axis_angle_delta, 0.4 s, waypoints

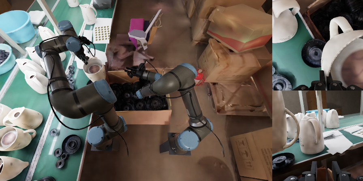R 580 146 165, 40 90 -16, 91 -42 -9, 28. L 519 446 312, -4 -7 -100, -49 -87 8, 5. Camera -120 22 1088, 47 3 -88, 5 -100 -1

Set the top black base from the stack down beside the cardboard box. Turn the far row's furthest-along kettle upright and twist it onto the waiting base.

right position: 2.2 1.4 0.5; rotation: 0.58 -0.72 0.38 10.9; gripper: 2.8
left position: 3.3 -10.3 -1.9; rotation: -0.02 0.04 -1.00 4.6; gripper: 0.0
